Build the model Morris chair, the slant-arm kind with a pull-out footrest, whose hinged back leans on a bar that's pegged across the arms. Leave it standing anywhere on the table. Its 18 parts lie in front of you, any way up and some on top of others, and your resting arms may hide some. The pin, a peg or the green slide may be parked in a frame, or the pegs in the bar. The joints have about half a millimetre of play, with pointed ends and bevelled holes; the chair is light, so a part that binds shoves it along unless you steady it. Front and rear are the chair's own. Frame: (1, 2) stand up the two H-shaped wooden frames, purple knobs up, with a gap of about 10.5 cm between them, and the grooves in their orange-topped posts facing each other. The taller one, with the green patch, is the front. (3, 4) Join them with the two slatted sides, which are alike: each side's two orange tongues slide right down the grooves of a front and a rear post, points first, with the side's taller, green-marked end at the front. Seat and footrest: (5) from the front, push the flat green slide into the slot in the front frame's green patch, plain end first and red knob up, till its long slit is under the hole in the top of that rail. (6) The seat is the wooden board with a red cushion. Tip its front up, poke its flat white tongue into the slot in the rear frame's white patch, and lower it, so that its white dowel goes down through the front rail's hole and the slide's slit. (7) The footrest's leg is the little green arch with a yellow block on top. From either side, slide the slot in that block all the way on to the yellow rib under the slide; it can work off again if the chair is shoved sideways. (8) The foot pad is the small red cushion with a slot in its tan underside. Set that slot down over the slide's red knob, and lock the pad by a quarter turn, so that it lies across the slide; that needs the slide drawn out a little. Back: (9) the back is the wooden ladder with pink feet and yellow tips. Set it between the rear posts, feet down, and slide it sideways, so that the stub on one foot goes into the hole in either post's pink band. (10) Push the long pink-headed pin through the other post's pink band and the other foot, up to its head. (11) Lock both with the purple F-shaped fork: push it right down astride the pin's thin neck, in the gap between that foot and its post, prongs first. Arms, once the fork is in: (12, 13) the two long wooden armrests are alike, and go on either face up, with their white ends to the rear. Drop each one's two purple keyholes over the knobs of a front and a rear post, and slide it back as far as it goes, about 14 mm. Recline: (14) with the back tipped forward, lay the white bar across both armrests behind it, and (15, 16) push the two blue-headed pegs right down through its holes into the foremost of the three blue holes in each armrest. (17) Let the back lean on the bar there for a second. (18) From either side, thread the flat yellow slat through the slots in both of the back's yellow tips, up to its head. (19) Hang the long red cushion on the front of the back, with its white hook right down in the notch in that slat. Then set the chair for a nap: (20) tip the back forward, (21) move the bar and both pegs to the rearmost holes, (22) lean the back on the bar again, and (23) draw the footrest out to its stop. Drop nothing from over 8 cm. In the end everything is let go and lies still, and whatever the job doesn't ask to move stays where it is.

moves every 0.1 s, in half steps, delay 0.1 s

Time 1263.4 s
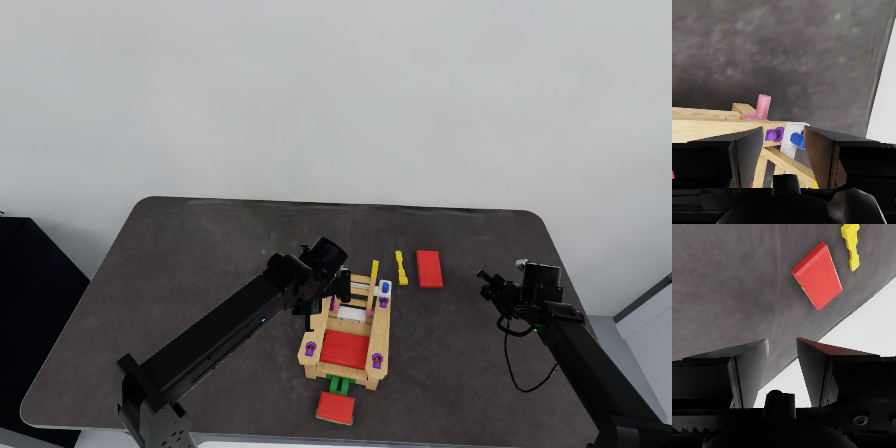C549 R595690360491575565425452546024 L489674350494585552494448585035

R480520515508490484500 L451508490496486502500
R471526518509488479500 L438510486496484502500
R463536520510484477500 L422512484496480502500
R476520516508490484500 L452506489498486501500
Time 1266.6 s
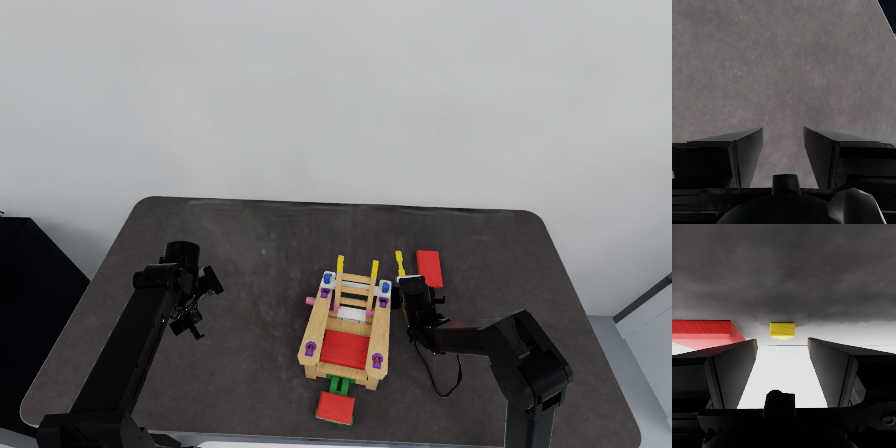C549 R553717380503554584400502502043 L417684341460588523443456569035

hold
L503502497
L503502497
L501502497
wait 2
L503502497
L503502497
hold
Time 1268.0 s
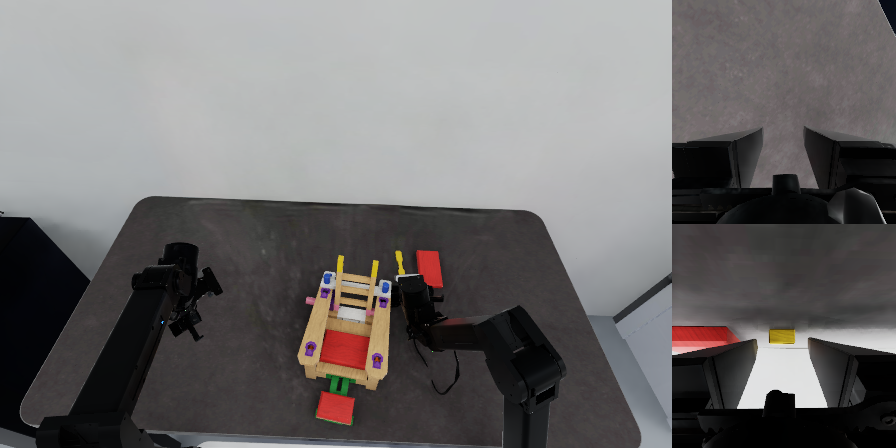C549 R553719382502554584400502501043 L416685340460589524443456570035

R495504515
R498502505
R499500503498498501460
R499500503498498501460
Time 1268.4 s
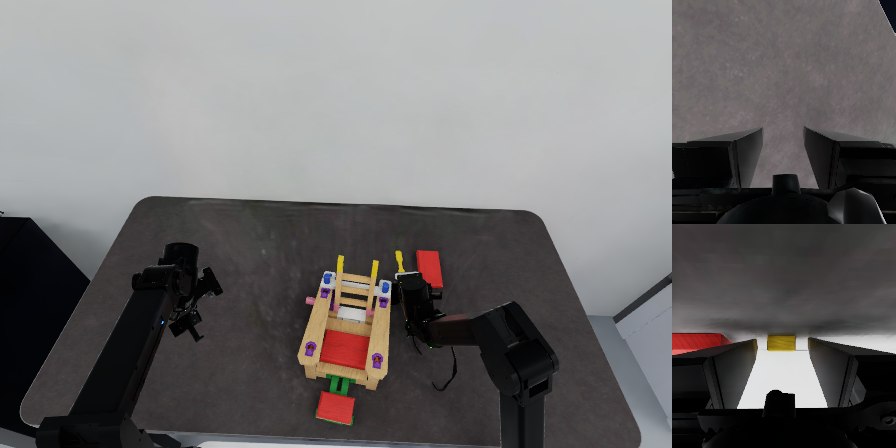C549 R553720385502553584400502501036 L417685340460589524443456570035

R498500501498498501471
R497502499498500501477
R499502498498500501477
R499502498498500501477
R500484496500498500490 L529490497498496496500
R504468494499496498490 L557482492498494490500
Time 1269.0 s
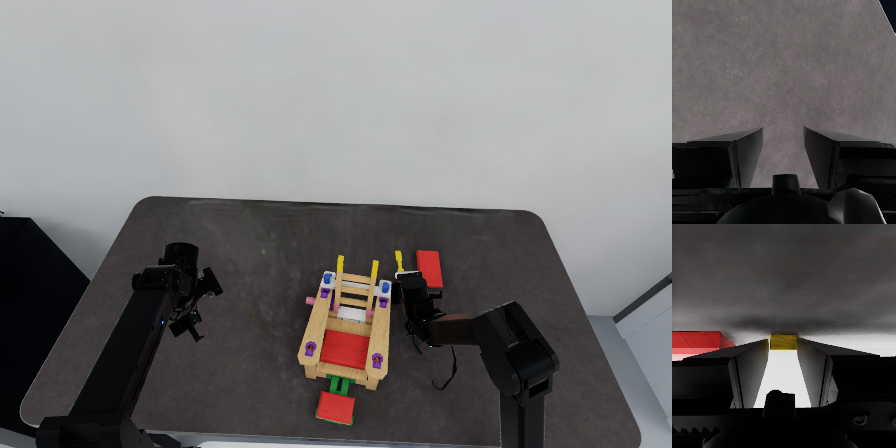C549 R553720385502554584400502501023 L417685340460589523443456570035

R503456492501494497490 L571474488498490486500
R502470495 L545484488500490489500
R503480486500488494490 L546490490500488489500
R508482477500478489490 L561490490499488487500
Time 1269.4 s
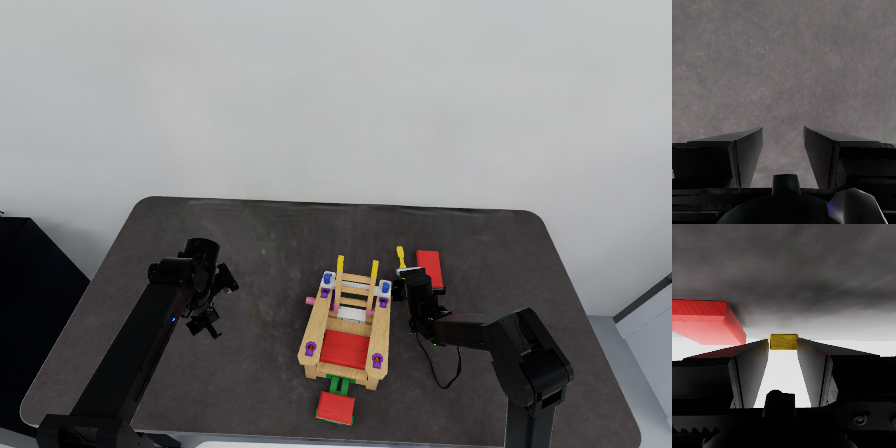C549 R554714384500553585400504498023 L428681339466591522439461569035

R509472475504474488490 L574488491499488483500
R505478485503482492490 L550494490499490487500
R500476485506480493490 L546496492500488489500
R504474479505478491490 L562494492499488487500
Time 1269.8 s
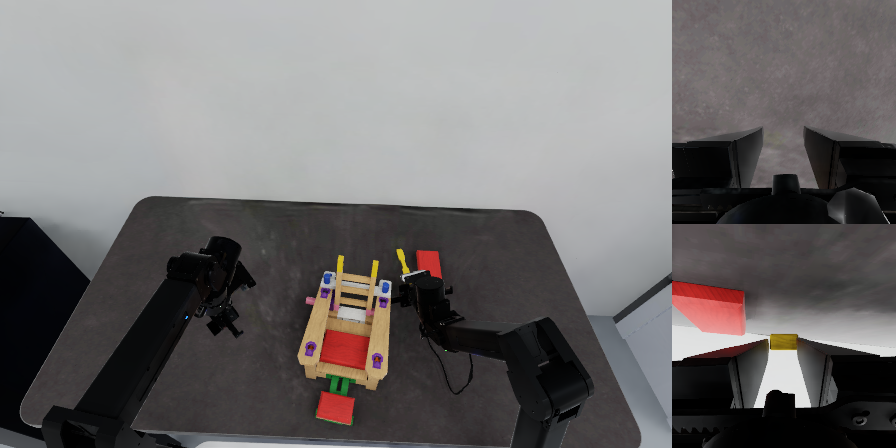C549 R556711379494553585402511486023 L440680338473594520433466566035

R505468476506474489490 L575494493500488485500
R501476487506482493490 L550496495500490489500
R500480485506480493490 L547498494498490490500
R502476480507478491490 L560496495499488487500
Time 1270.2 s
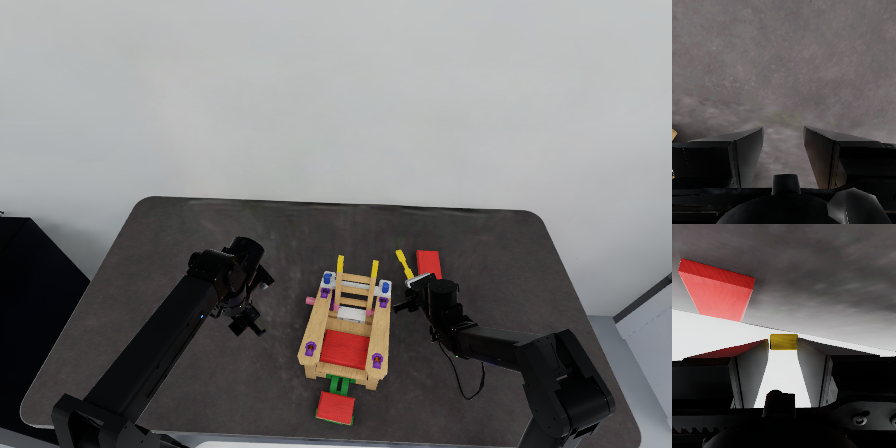C549 R557708375486551585405517474023 L451679337480596519427472563035

R504466477511474489490 L575496493500488485500
R500474485508480493490 L550498495500490489500
R498476486508480493490 L548500496498490490500
R501474480510478492490 L561500497499488487500
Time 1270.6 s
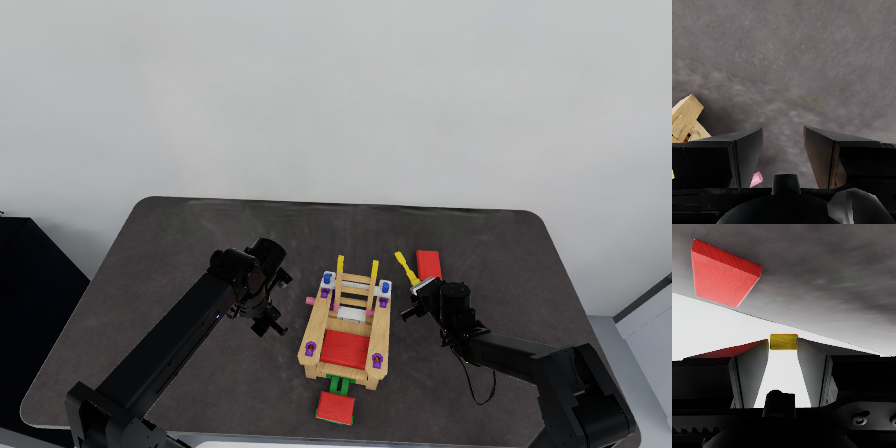C549 R558704371479548585410524464023 L463679336487598518423479560035

R501470476511476489490 L576500495500488485500
R500478485508482493490 L551500498500490489500
R498478486510482492490 L548500502500490489500
R501476480511478489490 L561502501501488487500
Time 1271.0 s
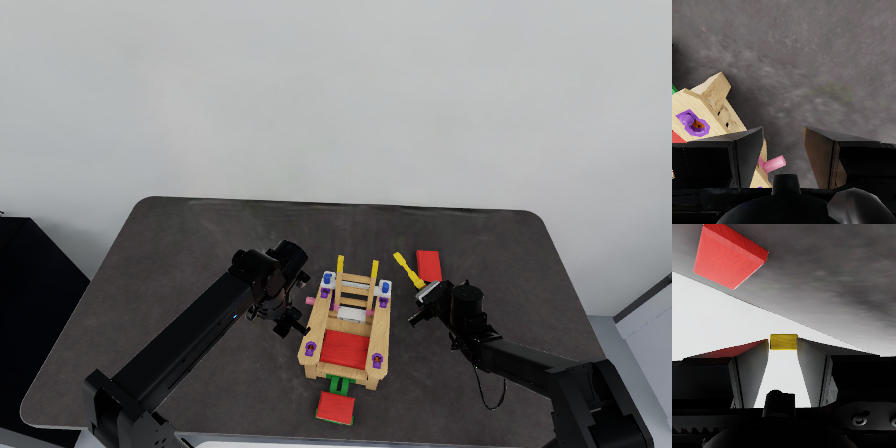C549 R559700368472545585416532455023 L475680335494599516419486556035

R500470478513476488490 L577504499502488484500
R497478486508482494490 L552502500502490488500
R497482486508482493490 L551504503501488487485
R498478484511480491490 L562506503500486485485
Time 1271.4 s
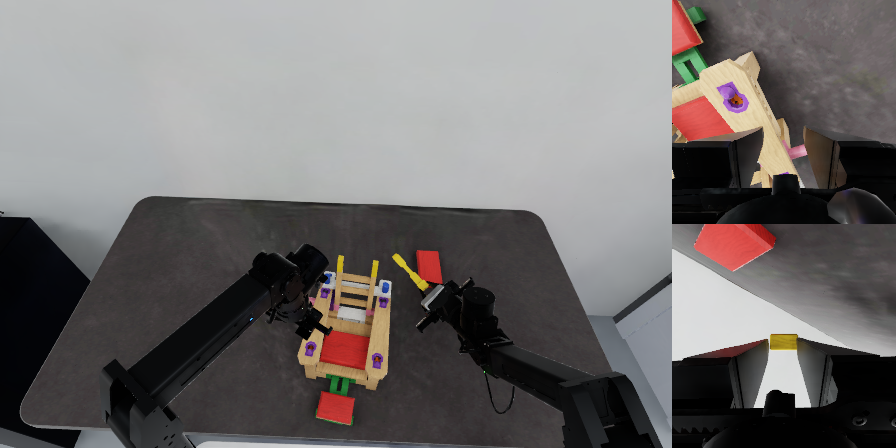C549 R560696365465542584424540449023 L486681334502599516415493552032

R499470481515476489490 L577508503501486480491
R497478486510482494490 L553504502501490487500
R495478487510482492490 L550506506502490488479
R496478484511480491490 L561512505501488487479
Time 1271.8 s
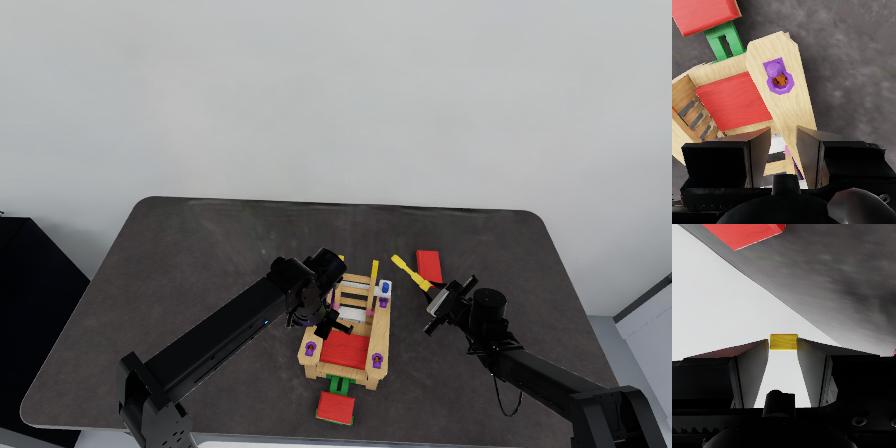C549 R560692363459538583432548444023 L497682333510598515412502547014

R497472482515478489490 L576516506502488484492
R497482486510484494490 L552508505502490488500
R495480487511482491490 L545520510502494495500
R497476486515480489490 L550536512
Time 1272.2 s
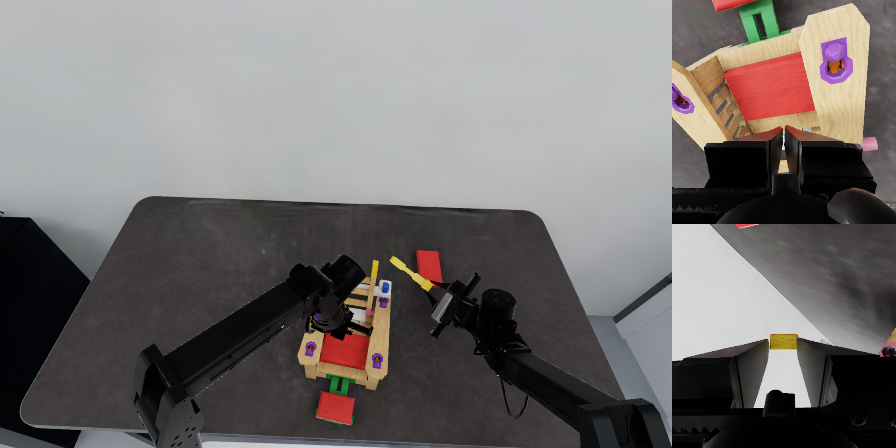C549 R561689360453534581442557442023 L508685333517597515410509543000

R494472485517478489490 L557548513
R493468483521474487490 L538554513
R493466483524472484490 L517556515
R493474488517478489490 L503540512
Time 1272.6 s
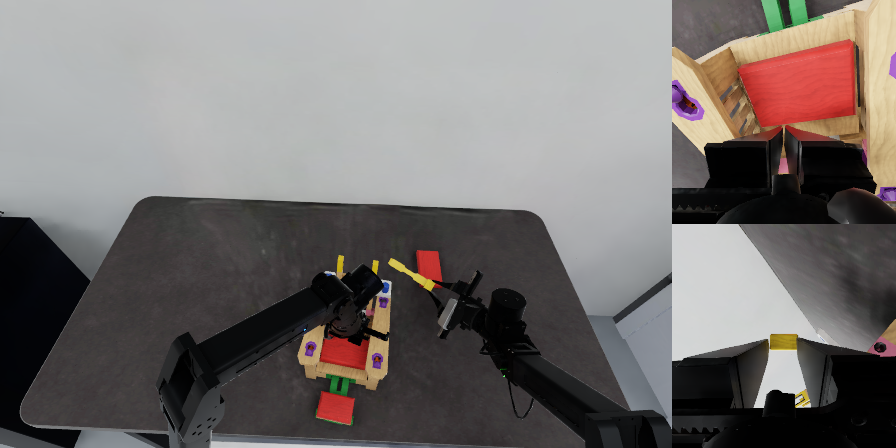C549 R561684358445529579454568443023 L517695333518597515410510543000

R493472488519478488490 L499518509
R492468486524476486490 L499502509
R490462487530472483490 L497502508
R490462487532472483490 L496500506
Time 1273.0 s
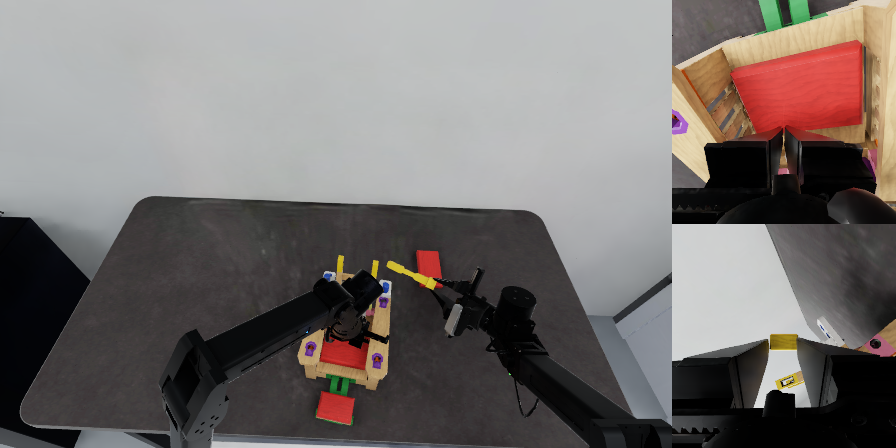C549 R560680357438524575469580448023 L517698334518597515410510543000

R492472490521480489490 L496502506
R492476490519482492490 L496502506
R492476490520482492490 L496500506
R494476490520482490490 L496500506
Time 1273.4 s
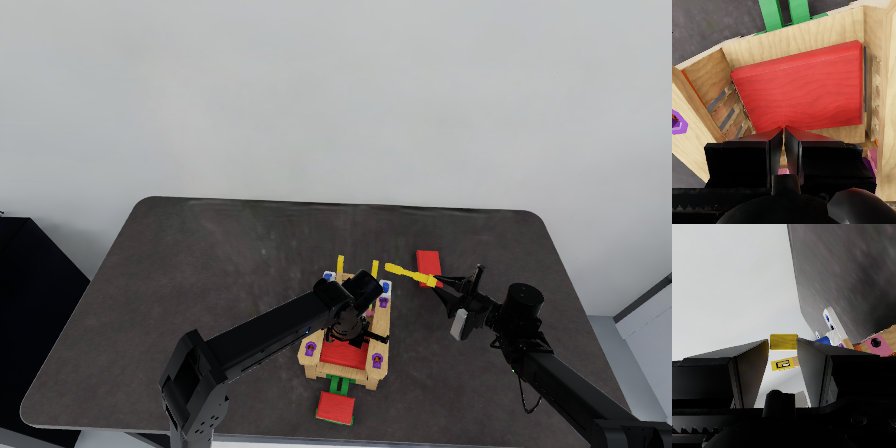C549 R560676356431519570481589458023 L517698334518597515410510543000

R495482493513488495490 L496502506
R494484492511488495490 L496502506
R493484492515486494490 L496500506
R492480490519484492490 L496500506
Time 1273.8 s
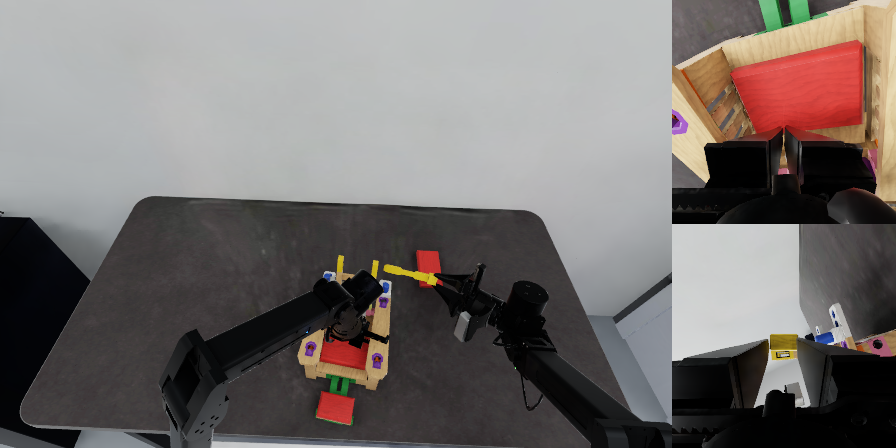C549 R559673355427515567489593466023 L517698334518597515410510543000

R494482492517486493490 L496502506
R495488493509490496490 L496500506
R498494494 L496500506
R498496494 L496502506
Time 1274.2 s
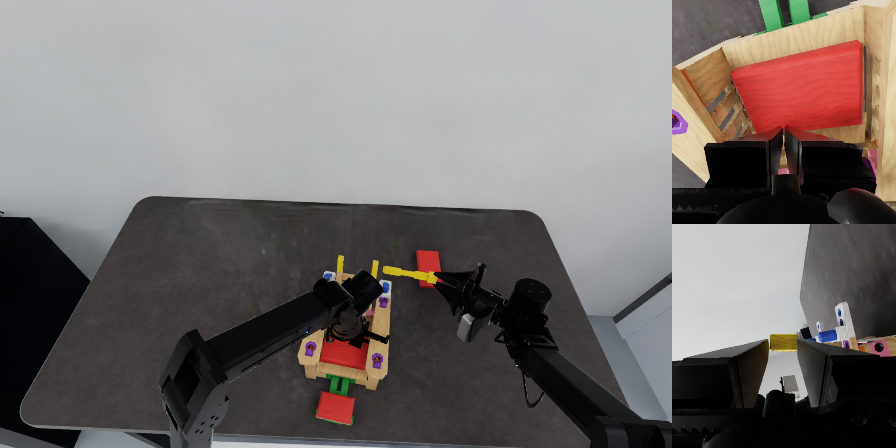C549 R559671355424513564494596474023 L517698334518597515410510543000

R498496494 L496502506
R498496494 L496500506
R498498494 L496500506
R498498494 L496502506
R498496494 L496502506
R496496495 L496500506
R496498495 L496500506
R498498494 L496500506
R498498494 L496500506
R498498494 L496500506
R498498494 L498500505
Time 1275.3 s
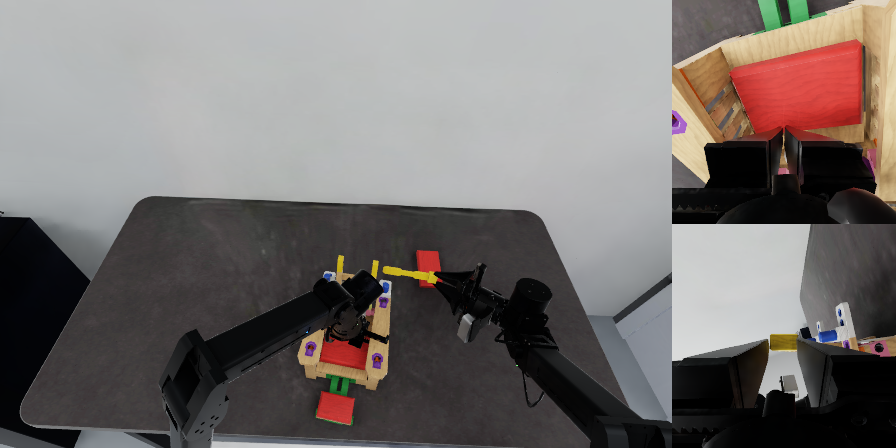C549 R559671355424513564495597475023 L517698334518597516410510543000

R496498495
R497498497
R498498496
R498498496
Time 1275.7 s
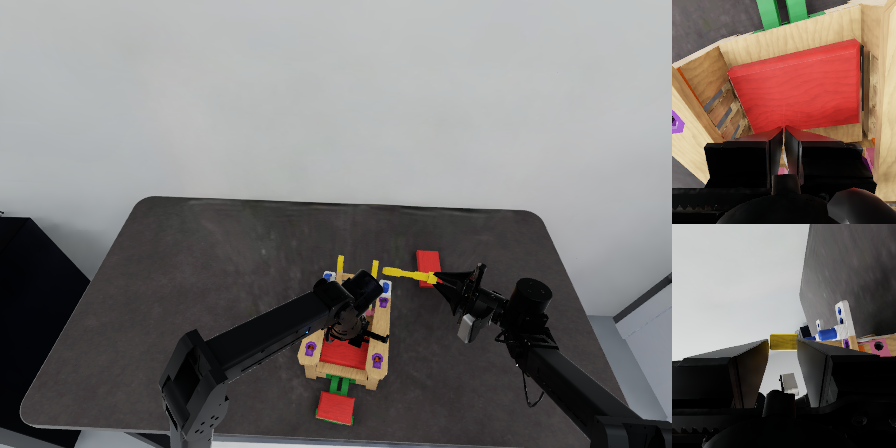C549 R559671354423513563495596474023 L517698334517597516410509542000

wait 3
R496500500496500502490 L498510501
R493502503494502502490 L498518501
R493502505 L498520501
R495502504 L500518500
R495504504 L500518500
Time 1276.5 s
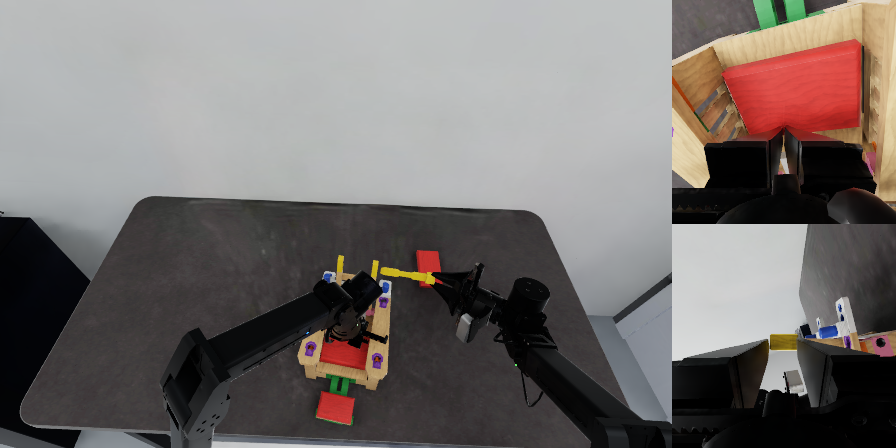C549 R557671354423513563494596472023 L517700335517597516410509542000

R493504505496502500490 L500524500
R495502504 L500526500
R496500502500500500490 L500524500
R497498499503498501490 L502524499
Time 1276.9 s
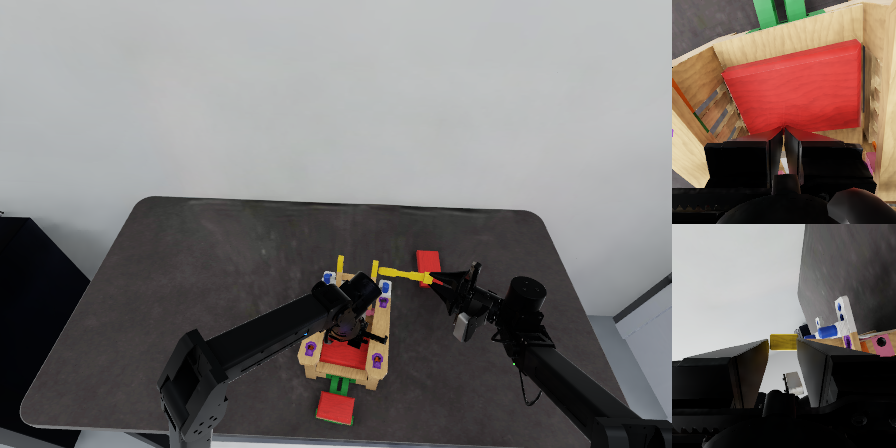C549 R556671355423514562494596471023 L517700335518597517410509542000

R497496499 L502524499
L502524499
L502524499
L502524499
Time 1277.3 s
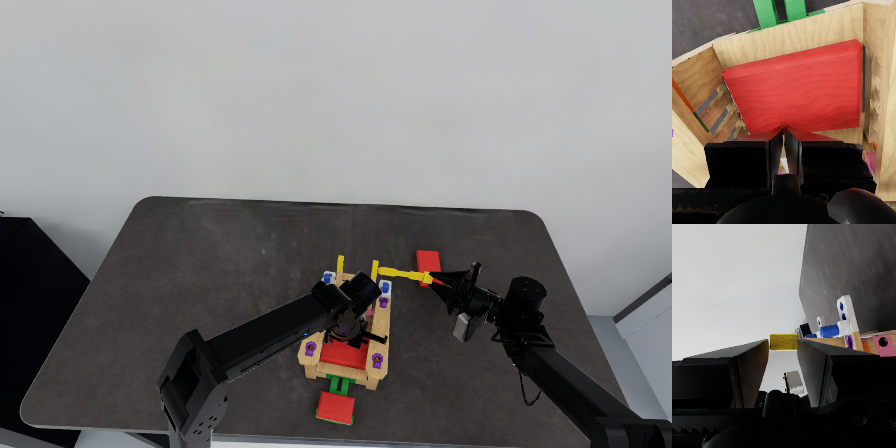C549 R556671354423513562494596472023 L517700335518597517410509542000

L502524499
L502524499
L500524500
L502524499
R494504502 L502524499
R492506506497504499490 L502524499
R494504507 L502524499
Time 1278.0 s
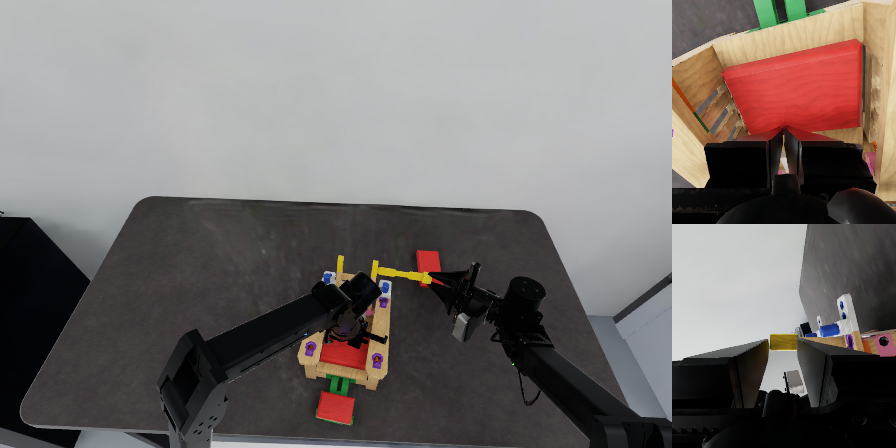C549 R556671355423513562494596472023 L517700335518597517410510542000

R492502507 L502524499
R490500506 L500522500
R490498506 L500522500
R489498505 L502524499
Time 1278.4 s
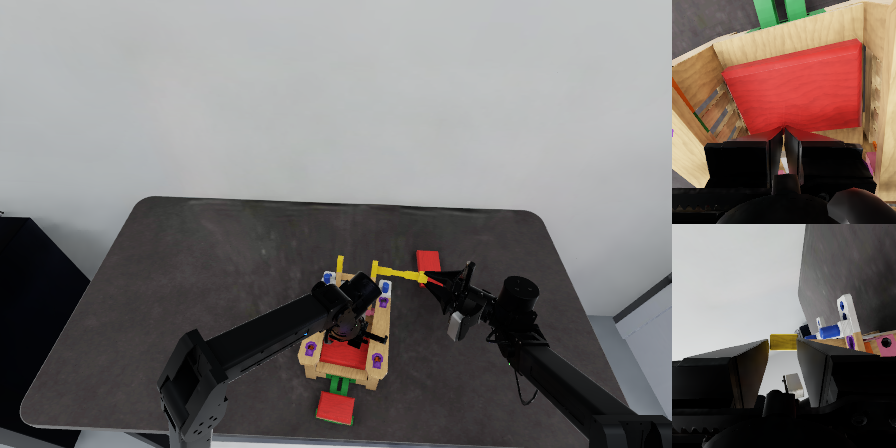C549 R553671355423514563494596471023 L517700335518597517410510542000

R486498503502502499490 L500524500
R489498505 L500524500
R489498505 L502524499
R490500506 L502524499
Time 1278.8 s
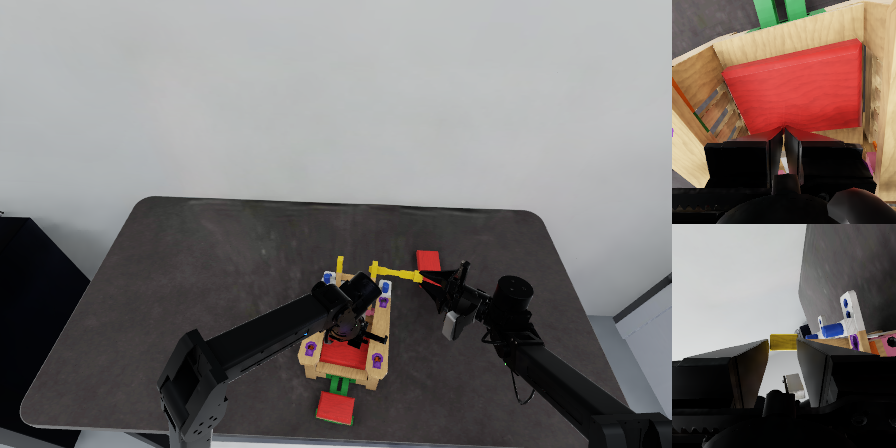C549 R551671356423514563494596472023 L517700335518597517410510542000

R492498506 L499524498
R489498505 L499522498
R487498505 L500524500
R490498506 L499524498
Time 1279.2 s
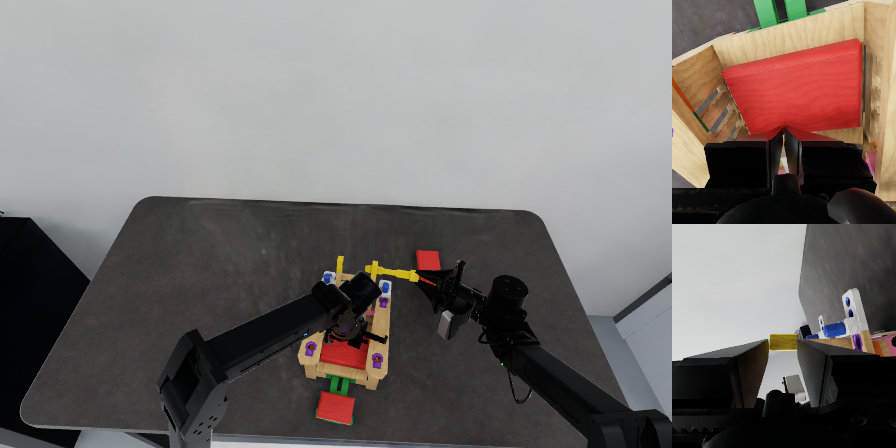C549 R548671356424514563494596472023 L517700335518597518410510542000

R489498505 L499524498
R489498505 L500524500
R490498506 L500524500
R490500506 L499524498
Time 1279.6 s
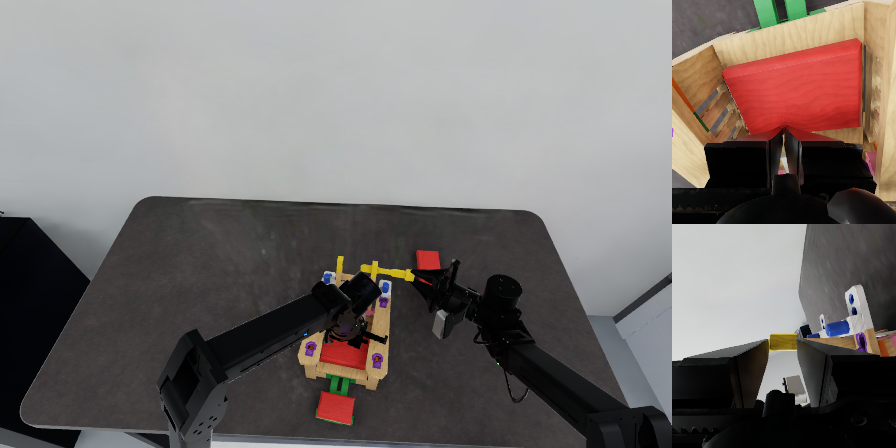C549 R546671356424514563494596472023 L517700335518597518410510542000

R487500505 L499524498
R489498505 L499524498
R489498505 L499524498
R487498505 L499524498
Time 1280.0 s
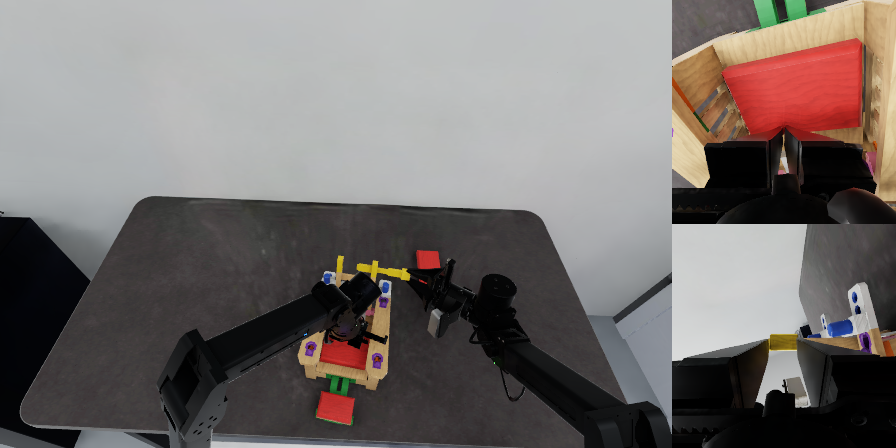C549 R544671357424514563494596472023 L517700335519597518410510542000

R490498506503502501490 L499524498
R490498508 L499524498
R490496506 L499524498
R492496506 L499524498
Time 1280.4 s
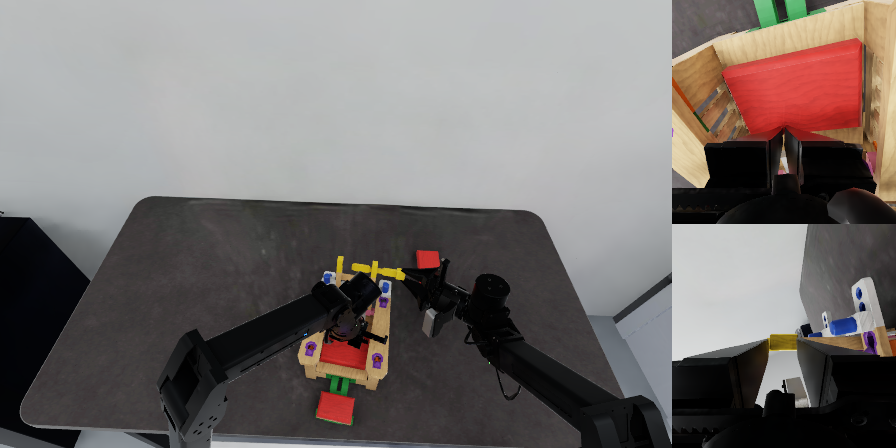C549 R541672357423513563494596472023 L517700335519597518410510542000

R490496506 L499524498
R488496507 L499524498
R490496506 L499524498
R490496506 L499524498
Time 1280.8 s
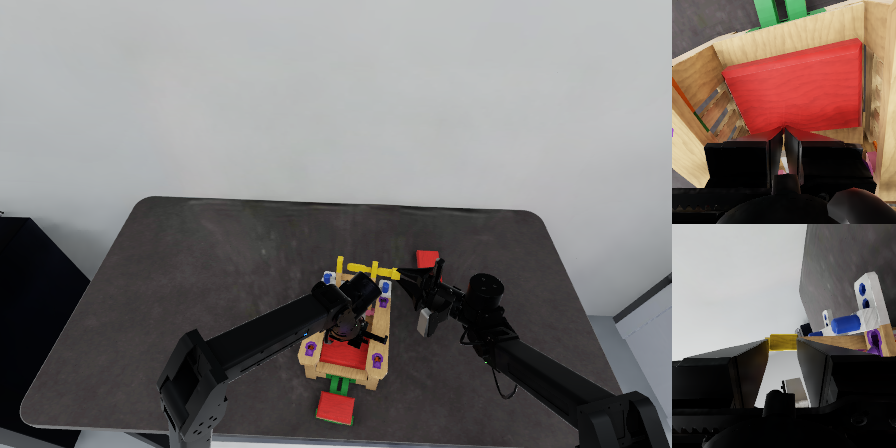C549 R538672358423514563494596472023 L517700335519597518410510542000

R488496507 L499524498
R490496506 L499524498
R490498506 L499524498
R487498505 L499524498
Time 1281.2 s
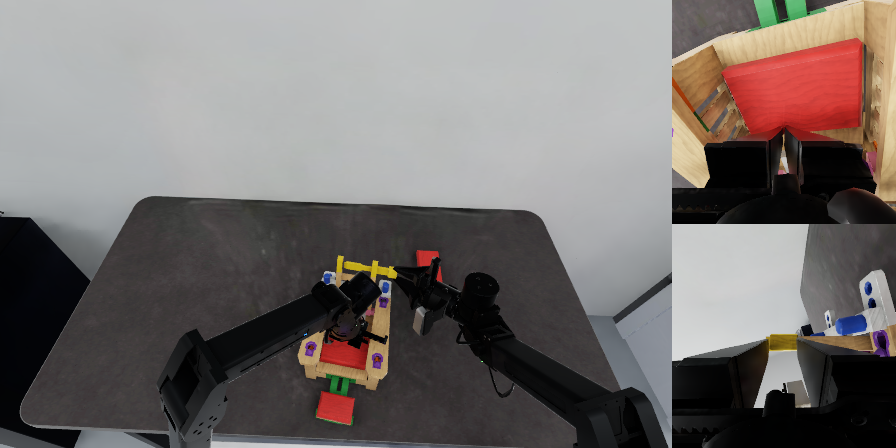C549 R537671358424513563494596473023 L517700335519597518410510542000

R487498505 L499524498
R490498506 L499524498
R487498505 L499524498
R489500505 L499524498
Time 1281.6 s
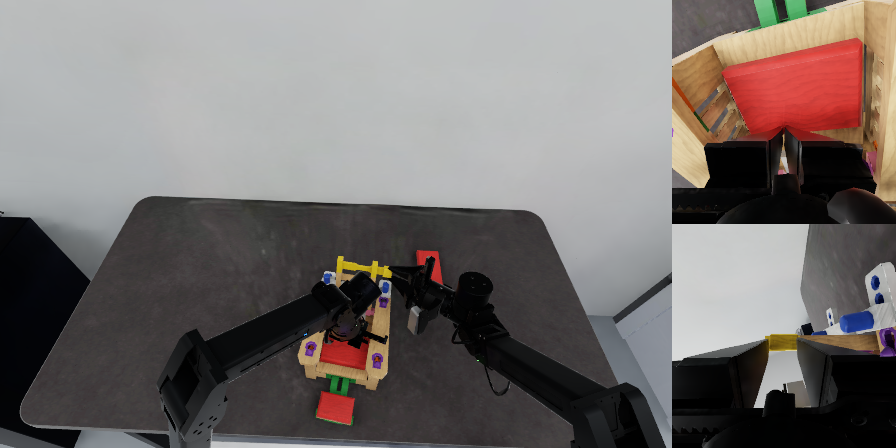C549 R534671359424513563494596473023 L517700335519597518410510542000

R490498506 L499524498
R485498506 L499524498
R484498504 L499524498
R489500505 L499524498
